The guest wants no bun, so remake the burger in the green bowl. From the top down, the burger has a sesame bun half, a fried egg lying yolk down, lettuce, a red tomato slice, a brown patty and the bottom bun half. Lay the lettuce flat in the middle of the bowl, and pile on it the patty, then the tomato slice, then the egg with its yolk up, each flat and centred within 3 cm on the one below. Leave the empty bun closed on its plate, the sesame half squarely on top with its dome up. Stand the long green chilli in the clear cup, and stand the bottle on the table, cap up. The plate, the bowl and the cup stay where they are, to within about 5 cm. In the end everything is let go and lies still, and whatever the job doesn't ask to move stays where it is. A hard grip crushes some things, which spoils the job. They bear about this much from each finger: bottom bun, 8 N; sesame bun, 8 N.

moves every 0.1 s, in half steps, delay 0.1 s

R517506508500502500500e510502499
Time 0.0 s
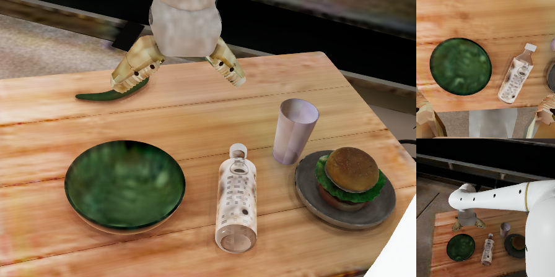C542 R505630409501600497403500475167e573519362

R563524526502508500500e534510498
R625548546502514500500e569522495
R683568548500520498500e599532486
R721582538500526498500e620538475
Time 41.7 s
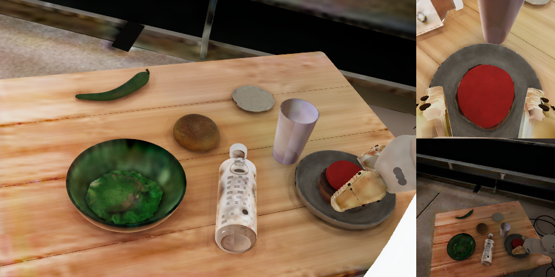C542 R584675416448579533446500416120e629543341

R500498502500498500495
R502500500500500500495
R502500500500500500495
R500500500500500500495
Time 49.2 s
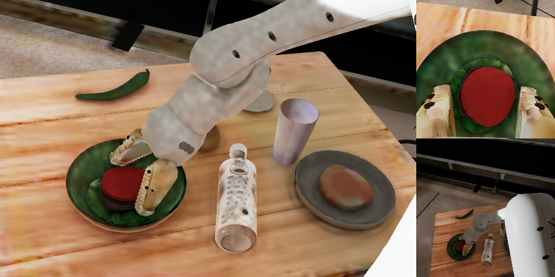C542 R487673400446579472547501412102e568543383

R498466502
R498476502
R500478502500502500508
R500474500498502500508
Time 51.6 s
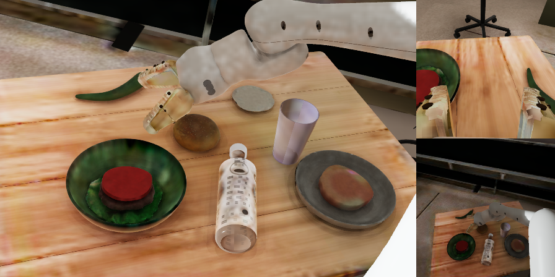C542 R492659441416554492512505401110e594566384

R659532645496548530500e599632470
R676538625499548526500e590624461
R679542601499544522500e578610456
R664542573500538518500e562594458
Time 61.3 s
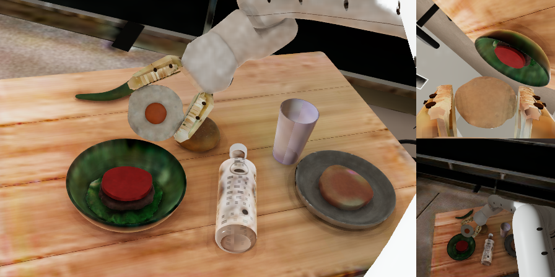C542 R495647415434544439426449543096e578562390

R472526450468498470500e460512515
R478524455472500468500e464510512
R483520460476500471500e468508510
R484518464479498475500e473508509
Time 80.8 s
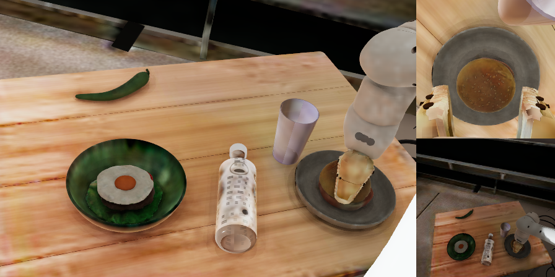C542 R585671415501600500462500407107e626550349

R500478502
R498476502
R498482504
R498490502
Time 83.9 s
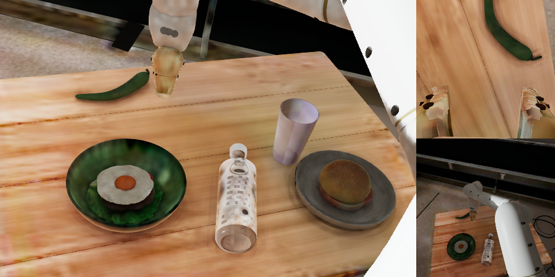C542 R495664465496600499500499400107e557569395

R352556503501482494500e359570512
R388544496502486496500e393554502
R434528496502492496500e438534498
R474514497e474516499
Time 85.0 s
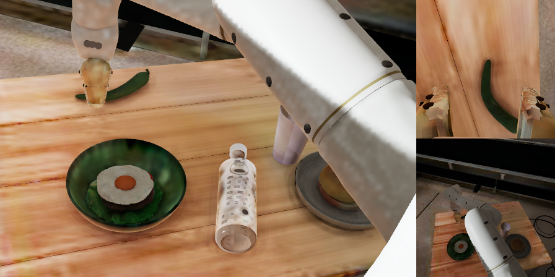C542 R467674466500600501512501401107e529582398

hold
hold
R500510500500500500460
R502518502500502500460
R502522502500502500460
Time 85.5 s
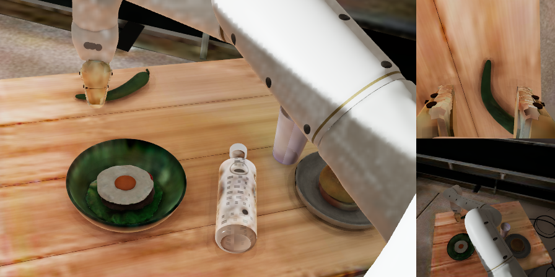C542 R467676466500600501512501401083e529583398

R499520504500502500472
R500512502500502500484
R498510500500500500495
R498510500
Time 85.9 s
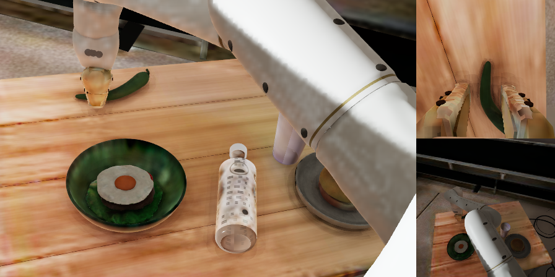C542 R467679466500600500511500401045e528585398

R500510500
R500506502
R500502502500500500460e494492499
R498500502500500500460e494490499
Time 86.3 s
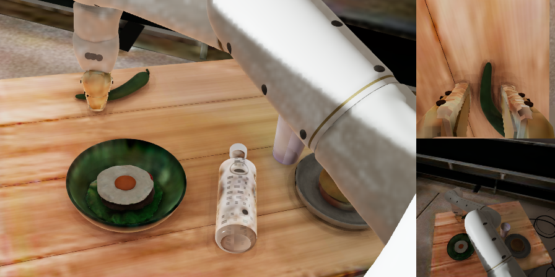C542 R467681466500600500511500401037e528586398

R500496502502500500471
R496496499500500502483
R500496500500500500483
R498498500500500500483
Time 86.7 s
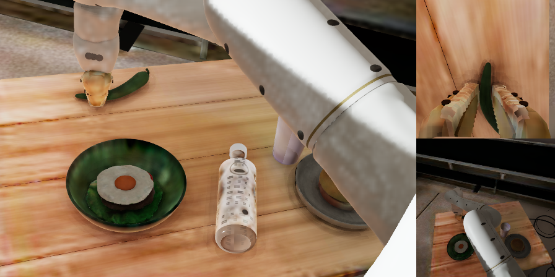C542 R467681466500600500511500401018e528585398

R498488500
R498476500
R500468502
R500468502
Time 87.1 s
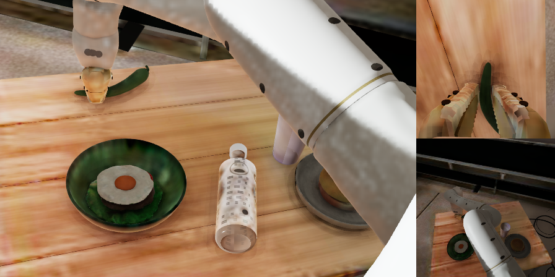C542 R467678466500600500512500401018e528584398

R502478500
R502488500
R502496500
hold
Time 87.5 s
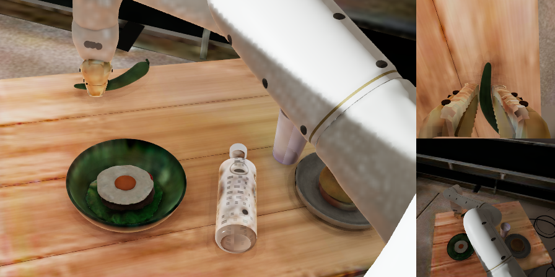C542 R467675466500600500512500401018e528582398

hold
R510496499496504503490e514498502
R537488493486514512490e548494504
R574474487477524523490e596488506
R607452481467534534490e641480502
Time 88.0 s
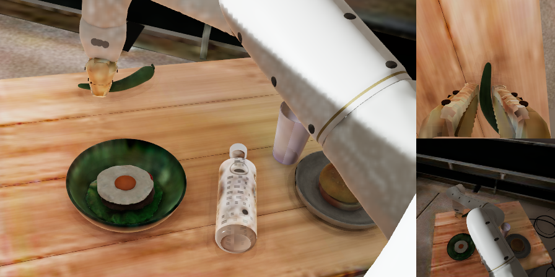C542 R471673464494600493506493400018e535581398

R626424478462540544490e670476492
R640394480461544551490e691474474
R646366478460546557490e701472455
R650346477464544560490e698472435
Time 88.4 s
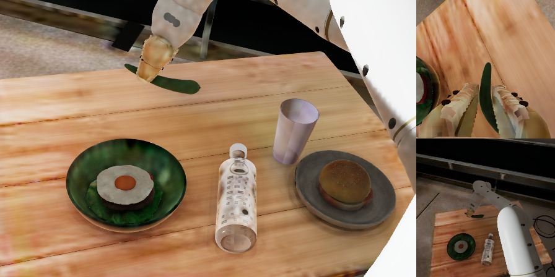C542 R494656457456586472486463408018e568576395

R650334477472540559490e686472421
R644334476479534556490e662474412
R630350478484528548490e632478416
R604384479489522537490e596484430
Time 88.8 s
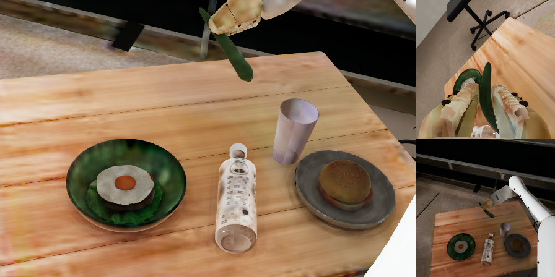C542 R521622452419553473485439422018e601572381

R564430486495512522490e558490455
R527472495497506508490e523496481
R504494499
hold
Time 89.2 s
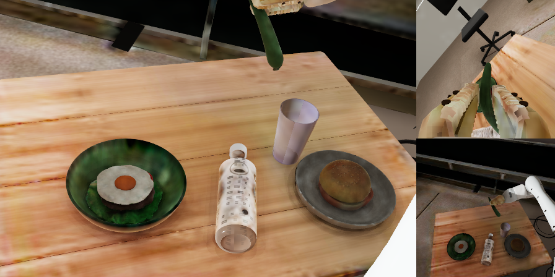C542 R532610449411541478488433426018e612570373

hold
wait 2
R515502496499504508490e515512490
R552512487494514528490e559546463
R602524479490526549490e602586426
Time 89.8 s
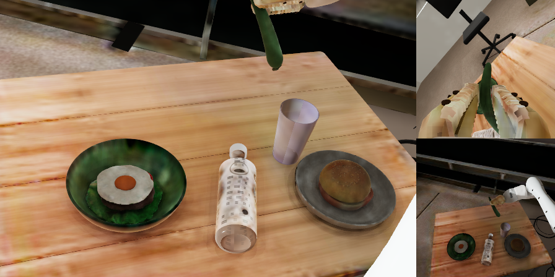C542 R533610449409535480490432427018e616572370

R637520473490536559490e622608397
R639510471493538556490e609602387
R602500477497528540490e571570414
R548504488498512518490e531532462
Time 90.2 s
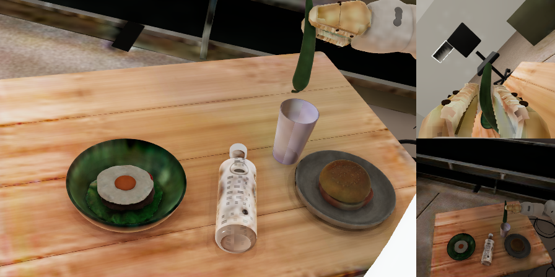C542 R556611444400498501500427431018e635589353

R510504497
hold
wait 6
R502512502
R503524504
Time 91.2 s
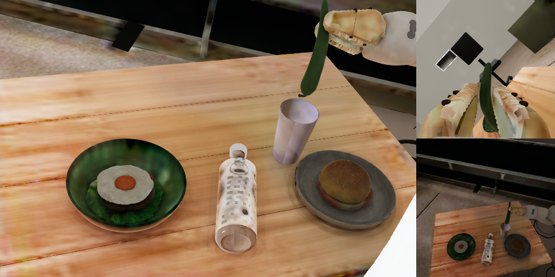C542 R560612443400493504502427432018e638592349

R501530506
R499524504
R500526502
R502530500
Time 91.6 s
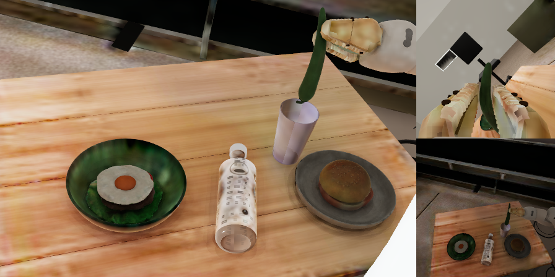C542 R560616444400493504502427432018e637595351

R500532500
R500530500
R500532500
R500532500
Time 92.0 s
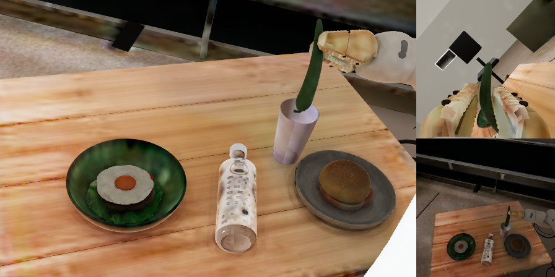C542 R560622444400493504502427432018e637598351

R500532500
R500532500
R500532500
R498532500
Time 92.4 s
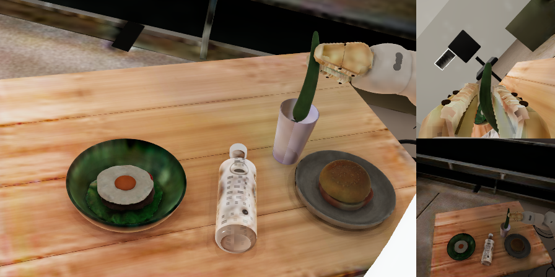C542 R560628444400493504502427432018e637602352

R498532500
R500532500
R500532500
R500532500
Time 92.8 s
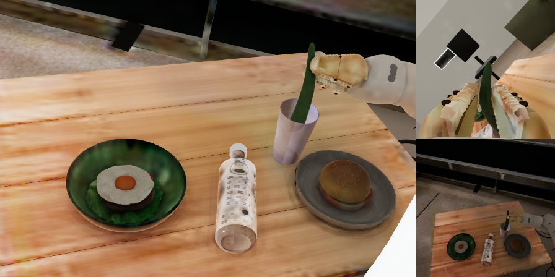C542 R560634444400493504502427432018e636605353

R500532500
R500532500
R500526500
R500522500
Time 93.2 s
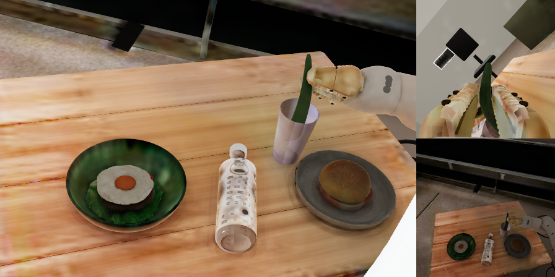C542 R560640444400493504502427432018e635608354

R500512500500500498520
R498506500500500498520
R500502500500500500515
hold
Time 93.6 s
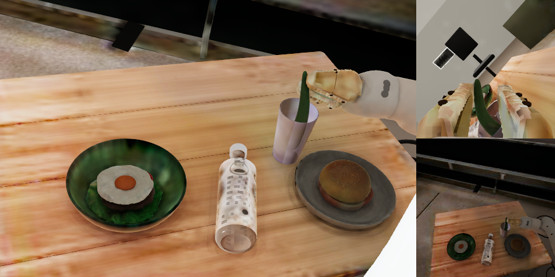C542 R560642444400493504502427432036e635610354

hold
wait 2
R510500499
R522498501
R530498504
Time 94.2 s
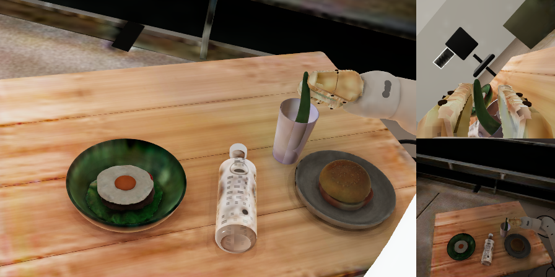C542 R562642444400493504502427432036e635610354

R530500504
R526500503
R522500503
R520500503
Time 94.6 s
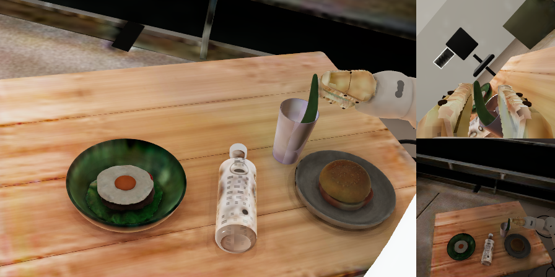C542 R567641445400493504502427432036e635610354

R518500502
R516500502
R514500500
R510502499
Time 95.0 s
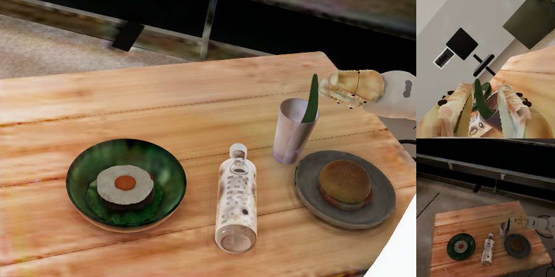C542 R571641445400493504502427432036e635610355

R510500501500500500540
R512500502500500500540e499490504
R510500501500500500540e501490506
R508502501498500498526
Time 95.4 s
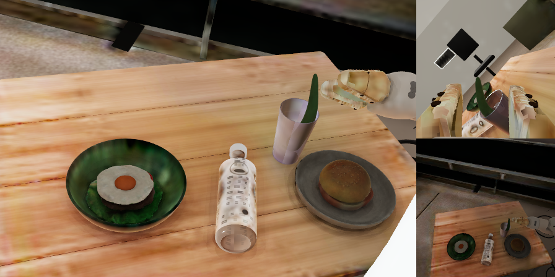C542 R573641445400493504502427432077e635610355

R508498501500500500513
R510496501
R508498501
R508500501
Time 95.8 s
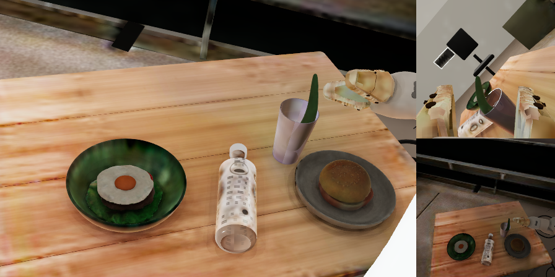C542 R574641445400493504502427431096e635609355

R508500501
R506500501
R506500501
R508500501e499490504
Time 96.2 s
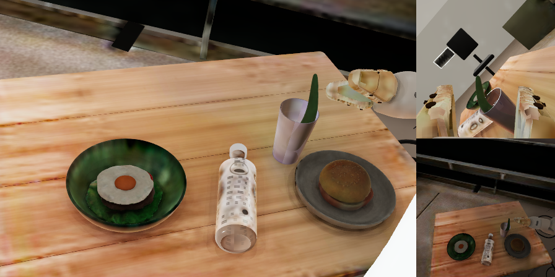C542 R576641445400493504502427431096e635609356

R508500501e501488506
R506502499
R506498501
R504496501
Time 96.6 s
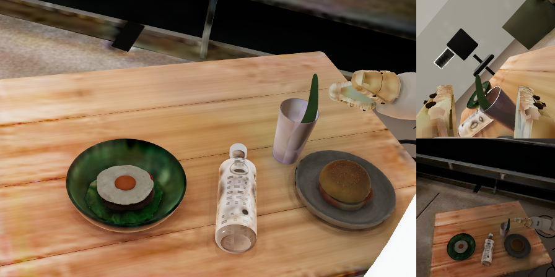C542 R577641445400493504502427432096e634608356

hold
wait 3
R488484496507494493500e497474508
R458446483523476477500e485414526
R430402465541458461500e467342540
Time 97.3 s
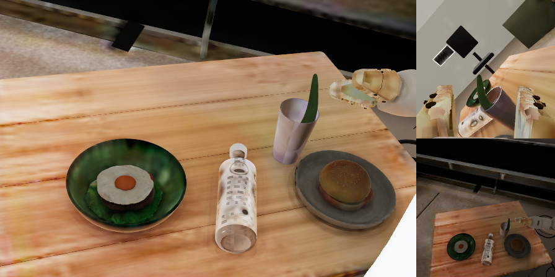C542 R576639444400498500502430428096e633602358

R425374454550448452500e447294538
R446370447550450452500e435284518
R470384450543458463500e438314496
R488420464527474475500e457378488
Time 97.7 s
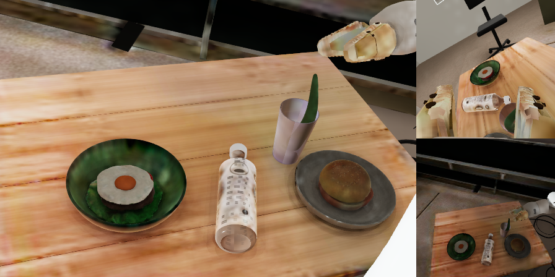C542 R564617434409531472512456411096e625569363

R496464487511490489500e481448492
R499492496
hold
hold
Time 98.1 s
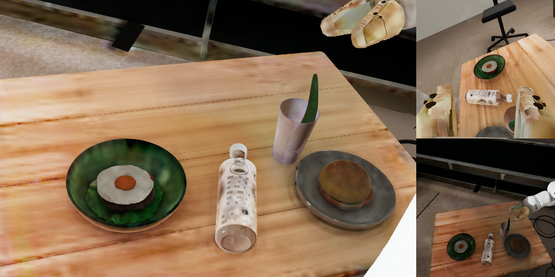C542 R563610431414541468516463409096e620555362

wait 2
R490510499502498496500e496496503
R465538491509488489500e481488510
R432572477521474480500e461476521
R410602460532458472500e444466527
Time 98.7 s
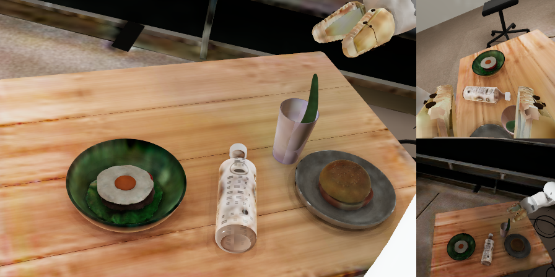C542 R559616430419548466520468407096e617553363

R406618444541442467500e432458530
R410622432548428468500e420452530
R425618428552416472500e414448525
R443606428549408476500e415450521
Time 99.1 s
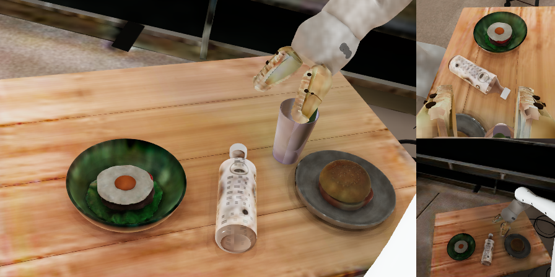C542 R543642419451577458555490417096e604545369

R458590436547404480500e417454516
R469570446542406487500e426458509
R477550457533416492500e439464502
R486534470523434493500e454472500
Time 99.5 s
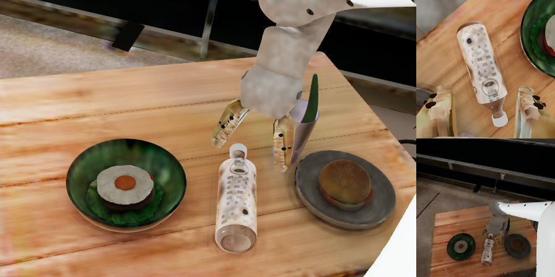C542 R536661408488594468595501469096e589537371

R488518482513460496500e470484500
R493504491504486499500e488492500
hold
hold
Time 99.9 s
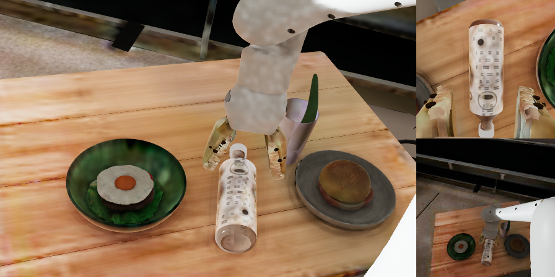C542 R535664405498597474600500493096e583533372

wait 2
R498512500
R498524500
R500532498
R502534498
